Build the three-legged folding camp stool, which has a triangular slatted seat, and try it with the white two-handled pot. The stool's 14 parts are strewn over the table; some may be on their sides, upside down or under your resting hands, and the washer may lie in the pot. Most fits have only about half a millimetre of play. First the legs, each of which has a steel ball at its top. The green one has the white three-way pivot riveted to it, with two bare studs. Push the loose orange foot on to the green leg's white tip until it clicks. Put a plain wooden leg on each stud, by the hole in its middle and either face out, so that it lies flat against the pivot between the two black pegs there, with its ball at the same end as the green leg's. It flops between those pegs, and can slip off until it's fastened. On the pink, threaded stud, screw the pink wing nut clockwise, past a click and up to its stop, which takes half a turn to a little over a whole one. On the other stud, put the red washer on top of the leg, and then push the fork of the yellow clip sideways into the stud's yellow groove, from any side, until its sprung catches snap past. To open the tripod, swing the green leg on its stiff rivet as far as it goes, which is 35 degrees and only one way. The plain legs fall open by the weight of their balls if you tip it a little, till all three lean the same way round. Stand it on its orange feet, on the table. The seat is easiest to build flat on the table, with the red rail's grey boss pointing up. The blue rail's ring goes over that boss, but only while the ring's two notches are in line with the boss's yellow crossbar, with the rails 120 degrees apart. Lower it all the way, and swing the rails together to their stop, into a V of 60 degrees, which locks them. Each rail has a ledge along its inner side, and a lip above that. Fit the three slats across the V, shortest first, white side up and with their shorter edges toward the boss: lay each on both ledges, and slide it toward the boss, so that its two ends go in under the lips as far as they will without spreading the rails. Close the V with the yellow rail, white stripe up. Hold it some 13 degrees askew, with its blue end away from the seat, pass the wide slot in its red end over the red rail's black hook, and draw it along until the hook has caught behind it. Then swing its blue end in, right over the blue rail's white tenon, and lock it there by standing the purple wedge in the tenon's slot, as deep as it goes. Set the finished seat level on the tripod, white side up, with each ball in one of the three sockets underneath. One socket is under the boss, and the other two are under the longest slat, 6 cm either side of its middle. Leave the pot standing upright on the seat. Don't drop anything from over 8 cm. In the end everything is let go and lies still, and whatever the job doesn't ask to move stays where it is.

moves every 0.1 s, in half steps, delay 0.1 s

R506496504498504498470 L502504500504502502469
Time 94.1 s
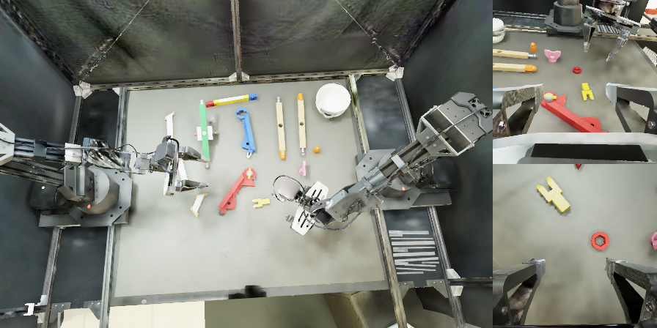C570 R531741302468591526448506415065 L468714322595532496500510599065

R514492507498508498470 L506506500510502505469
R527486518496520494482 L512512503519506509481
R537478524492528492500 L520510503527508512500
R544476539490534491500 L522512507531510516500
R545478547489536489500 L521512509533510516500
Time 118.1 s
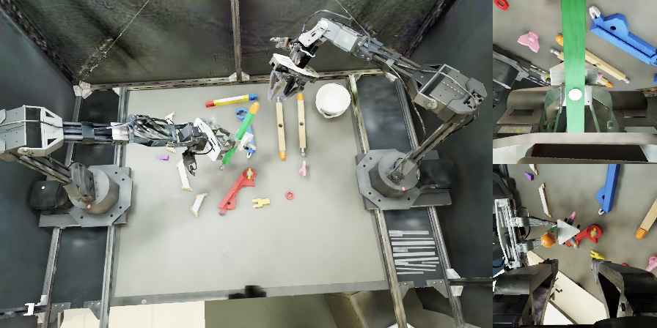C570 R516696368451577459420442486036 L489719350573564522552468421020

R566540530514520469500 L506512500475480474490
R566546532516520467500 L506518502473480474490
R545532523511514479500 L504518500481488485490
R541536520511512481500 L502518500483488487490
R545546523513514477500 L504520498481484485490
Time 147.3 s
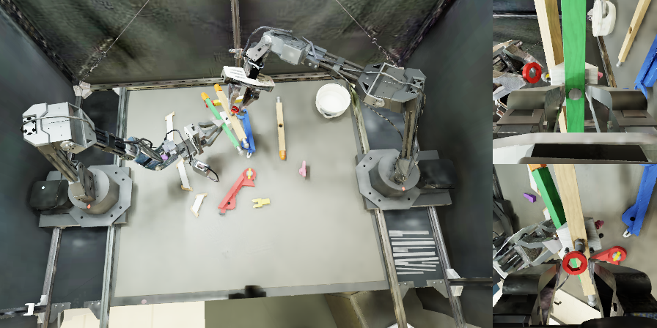C570 R486705367459584463413452488027 L478718363585506553505400503020

R500518508
R498514506
R494516498
R494516496
R494516494
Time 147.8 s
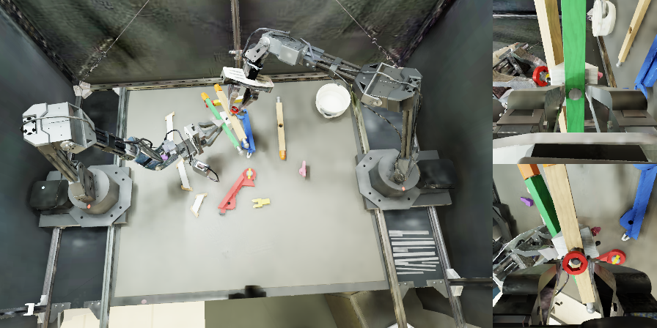C570 R486708368459584463412453490027 L478718363585506553505400503020

R496516492
R495520490
R493522488
R495520488
R495516488
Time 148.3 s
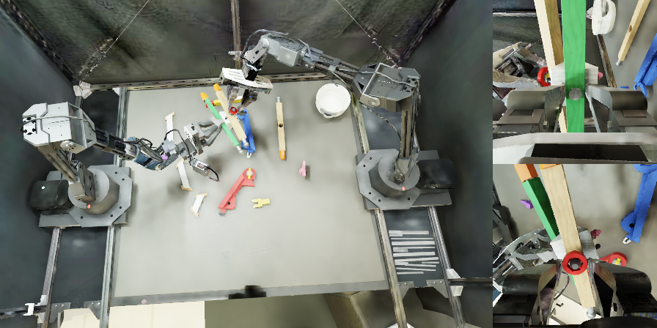C570 R485710369459584464412453490027 L477718364584506554505400504020

R497514488
R499514490
R499512490
R499510490
R499510490
R499510490
R499510490
R501512490
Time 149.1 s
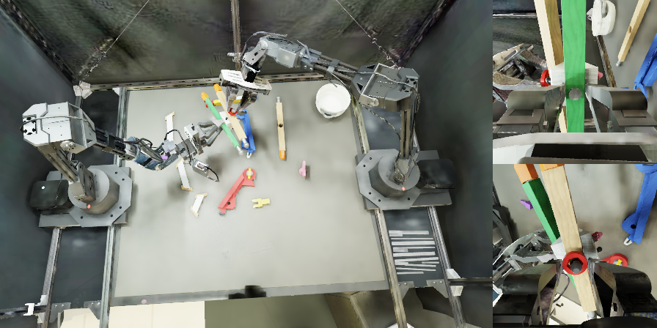C570 R485711368459584464412453490027 L478718364584506553505400503020

R499508490
R498504492
R500502496
R500502496
R500502496
R500502496
R500502496
R500500496
R500502496
R500502496500498500514
R500502496500498500513
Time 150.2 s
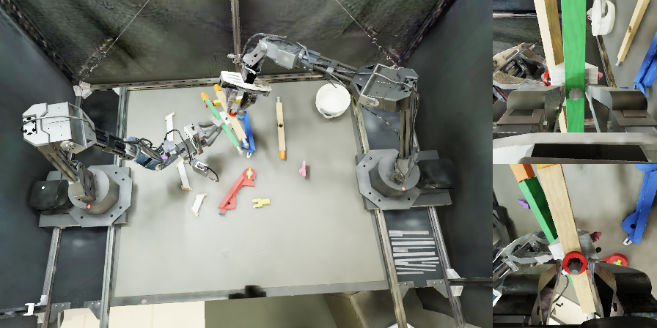C570 R484712368459584463412453490028 L478719364584506553505400503020

R498476500504500504511
R499446514507502510500
R512426529507504510500
R524410535505504510500
R545422525506500504500
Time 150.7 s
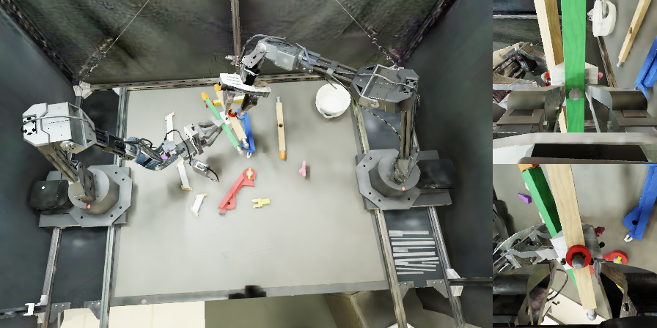C570 R485710365460584463413453487039 L478718363585505553505400503020

R563442512508496500500
R571462488512488501500
R572478470514484501500
R564486464514484501500
R557490455514482501500
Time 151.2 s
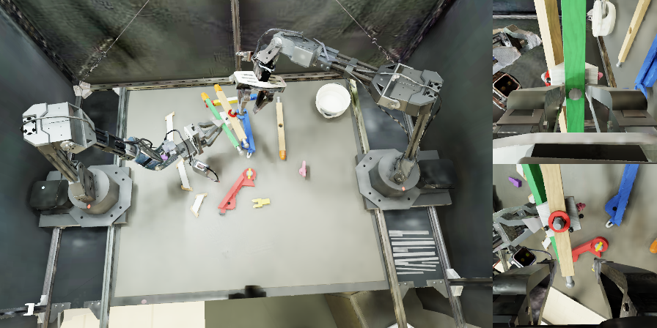C570 R497704362465587464414455476039 L478718363585506553505400503020

R555500449516478501500
R551500457514480501500
R547504455516478501500
R547510453516476501500
R536506460514480501500
